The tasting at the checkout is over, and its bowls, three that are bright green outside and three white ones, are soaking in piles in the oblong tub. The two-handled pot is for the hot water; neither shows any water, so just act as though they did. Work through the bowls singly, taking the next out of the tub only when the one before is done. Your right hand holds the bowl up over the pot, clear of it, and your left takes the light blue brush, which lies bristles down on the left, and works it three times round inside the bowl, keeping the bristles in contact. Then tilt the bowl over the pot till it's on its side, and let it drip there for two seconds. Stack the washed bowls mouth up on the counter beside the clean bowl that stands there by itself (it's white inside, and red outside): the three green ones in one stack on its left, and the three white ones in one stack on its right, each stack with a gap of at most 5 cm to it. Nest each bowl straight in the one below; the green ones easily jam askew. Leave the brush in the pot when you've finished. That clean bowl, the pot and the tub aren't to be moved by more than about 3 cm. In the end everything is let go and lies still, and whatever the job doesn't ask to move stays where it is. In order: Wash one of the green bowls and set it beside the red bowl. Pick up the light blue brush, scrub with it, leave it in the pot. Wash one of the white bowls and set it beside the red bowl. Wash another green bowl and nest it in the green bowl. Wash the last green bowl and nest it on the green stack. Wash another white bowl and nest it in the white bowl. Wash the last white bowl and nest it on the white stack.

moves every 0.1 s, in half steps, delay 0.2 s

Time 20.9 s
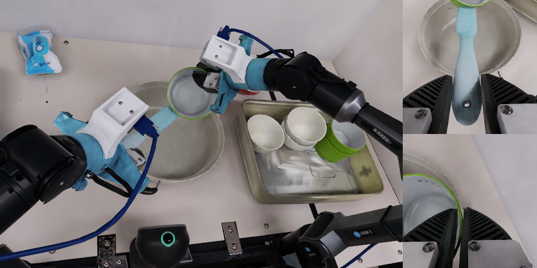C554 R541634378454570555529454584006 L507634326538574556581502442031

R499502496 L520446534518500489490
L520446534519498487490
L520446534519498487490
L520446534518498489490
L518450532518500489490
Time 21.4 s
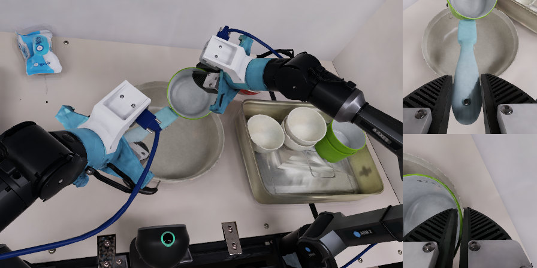C554 R541634378454570555529454584006 L508631328540571558581502442031

L517456530516500491490
L515460527516500493490
L514462525514500492490
L512464525514498492490
L512466525514500492490
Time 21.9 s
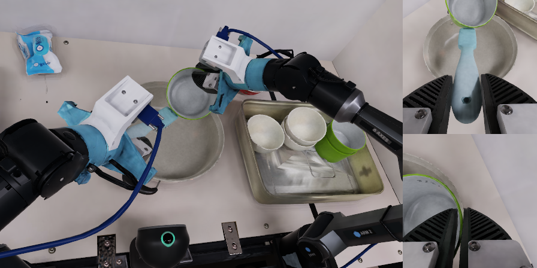C554 R540634378454570554529454584006 L509629328541569559581502442031

L510470522511498494490
L507478516509500496490
L502486509
L500496502
hold
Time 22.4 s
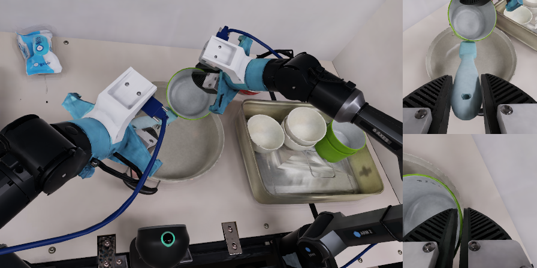C554 R540634377454570554529454584006 L511625332543564563581502442031

L498504498
L498504498
L498504498
L498504498
L498504498
L498504498
L498504498
L498504498
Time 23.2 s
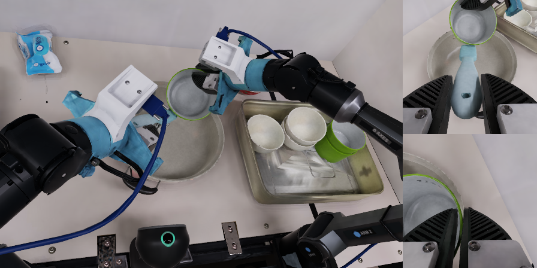C554 R540635377454570554529454584006 L511624332543564564581503442031

L498504498
L490504478499504506490
L480502457502510513490
L479486447503512517490
R499494504 L478468443505512519490
R499494504 L489446463507512520490
R499494504 L495434485508512520490
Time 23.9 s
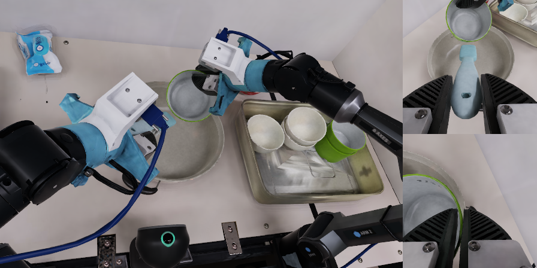C554 R541635377454571554529455584006 L510621326544565563577510436031

R499494504 L509436508510514522490
R499496504 L520448522511518529490
R499496504 L534482537510520532490
R500496502 L540506546512522535490
R500496502 L540536548509518528490
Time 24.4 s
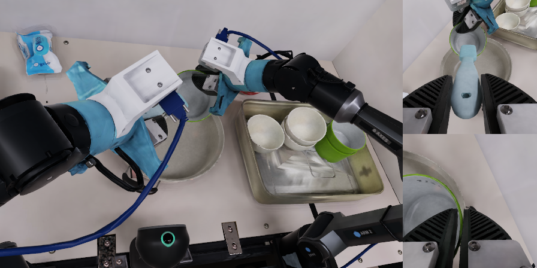C554 R541635377454571554529455584006 L514604328544562565567526431030

R500496502 L536548547507512520490
R500496502 L531552540502508513490
R498496502 L518544524498504510490
R498496502 L513542519497502507490
L509540518495500505490
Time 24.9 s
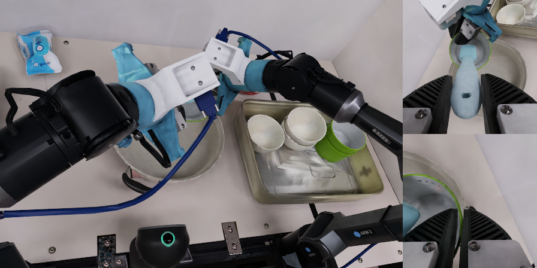C554 R541635377454571554529455584006 L522610338541564565556539427031

L511540518
L509538516
L506536511
L504536511
L504534509
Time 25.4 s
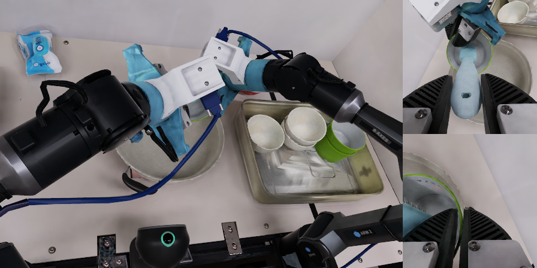C554 R540635377454571554529454584006 L524613341541564565556539427031

L504534509
L503534507
L499530504
L498528500
L494524497
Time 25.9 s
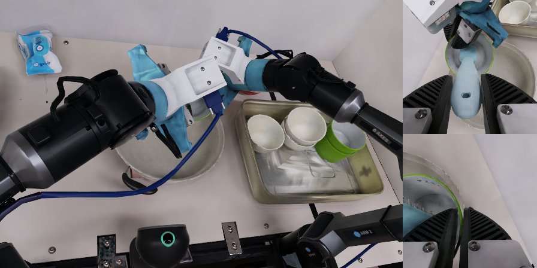C554 R540635377454570554529454584006 L525615344541564565556539427030

L495524495
L495524495
L495524495
L494520497
L496512497
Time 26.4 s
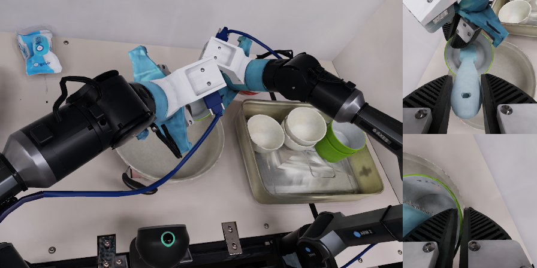C554 R540635377454570554529454584006 L525617344540565565555539426030

L498506500
L498504500
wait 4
L499508514505500505490
L498514530508500510490
L498516520503498507490
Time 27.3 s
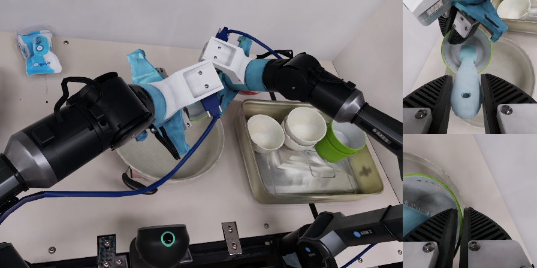C554 R540635377454570554529454584006 L525619344539566564555539426031

L497510506497498504490
L501508492493498497490
L508510487489500494490
L516508491492500490490
L523504496494502489490
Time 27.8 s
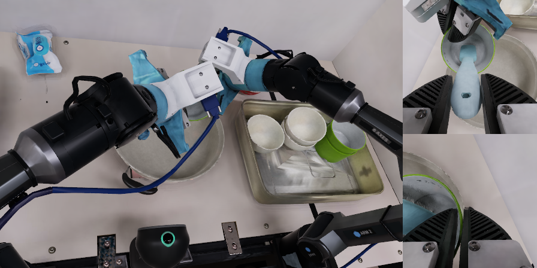C554 R540635377454571554529454584006 L525621345538567563555538426031

L523496508501502492490
L521492516507502493490
L510488520512502500490
L500486522515502505490
L486490518512500510490
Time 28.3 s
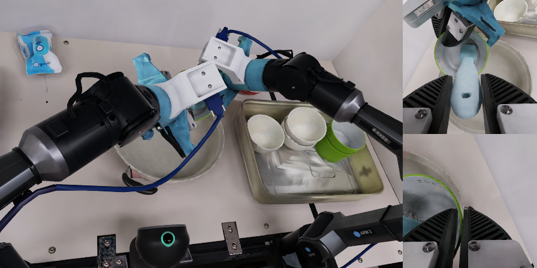C554 R541635377454571554529454584006 L528621346542565563556536425031

L477494512510498514490
L475500501504498513490
L468506496498496512490
L474512487493494507490
L479514480487494504490
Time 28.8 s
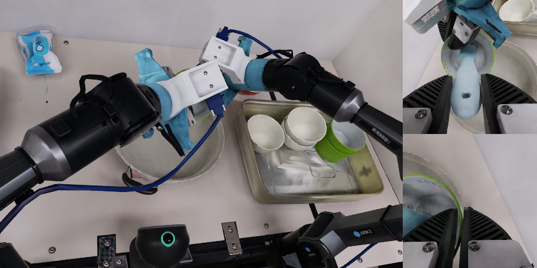C554 R541635378454570554529454584006 L527620347540565565554541426031

L493514480486496497490
L506512481487498493490
L514504490492500490490
L518498499498500491490
L515492509505502495490
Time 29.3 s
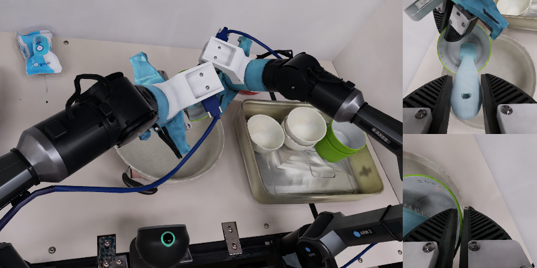C554 R541635377454571554529455584006 L526622344540568562555536425031

L513488519511502498490
L504486521514502503490
L494488521515502509490
L483492515512500512490
L476496508508498514490
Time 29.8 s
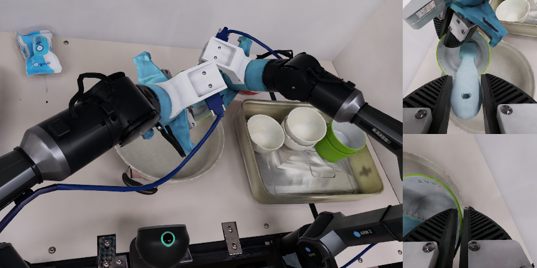C554 R541635377454571554529455584006 L527621346541565564555538426031

L474504497500496510490
L474510489495496507490
L481512482489496502490
L490514478486496499490
L504512480487498493490
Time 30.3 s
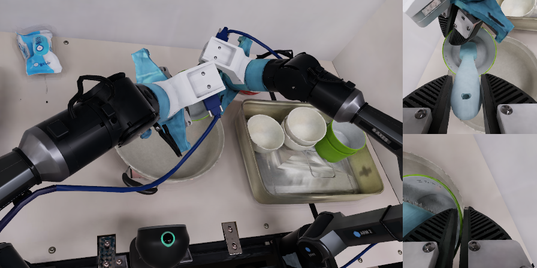C554 R541635377454571554529454584006 L525621347538566565554541427031

L515508485490500490490
L519500495496502489490
L521492508501502492490
L515488517511502498490
L508482524514502501490
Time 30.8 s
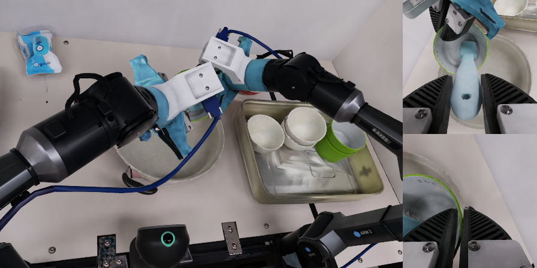C554 R541635377454571554529455584006 L527622344541568561556534424030

L496484524515500505490
L486486520514500511490
L480492510510498512490
L475498501504496511490
L477504492497496507490
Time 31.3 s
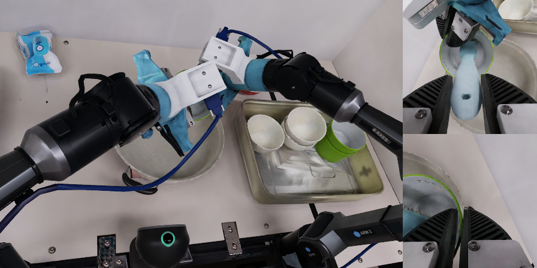C554 R541635377454571554529454584006 L527621347539565565554541426030

L479510482491496504490
L488512479488496500490
L495510481489498496490
L503508484489498494490
L508504489493500495490
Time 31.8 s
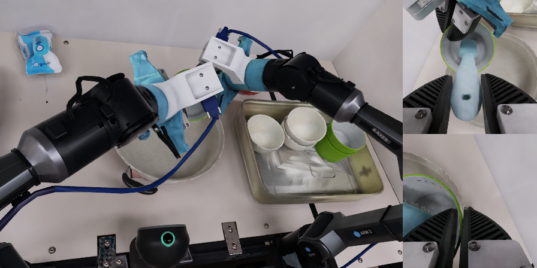C554 R541635377454571554529454584006 L525622345537568563555539426031

L511500494495500493490
L514496499497502493490
L512496500499502494490
L510494502
L507494503
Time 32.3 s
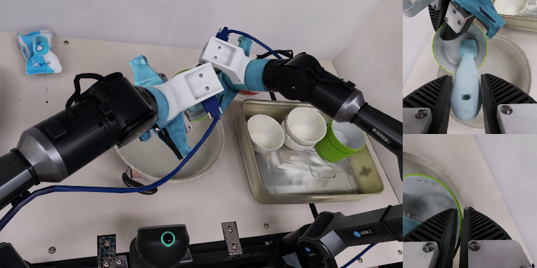C554 R541635377454571554529455584006 L527623344540569560556534424030

L506494503
L506494503
L506494503
L506494503
L506496501
L504496501
L502496500
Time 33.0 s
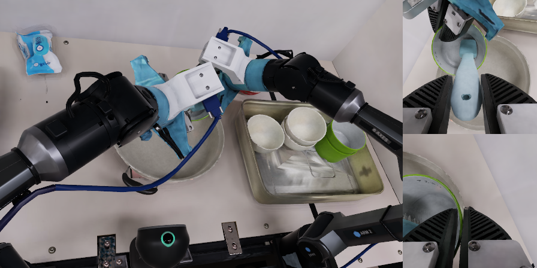C554 R541635377454571554529455584006 L527623344541568560556534424030

hold
hold
L487478483501498504490
L474456467500496508490
L465448457500496510490
L455438449502496511490
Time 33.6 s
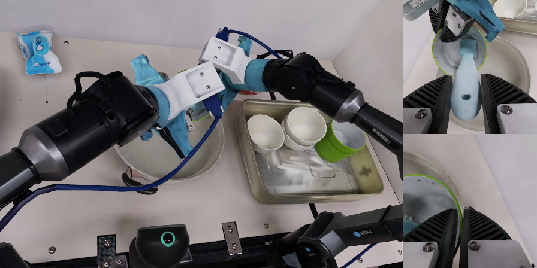C554 R541635377454571554529455584006 L527621343540569560556534424030

L447436447502496511490
L444440449500494508490
R488504500510492502495 L436444451502494502490
R473506501520484504495 L428448452500494498490
R473508501520482502495 L438462462500494498490
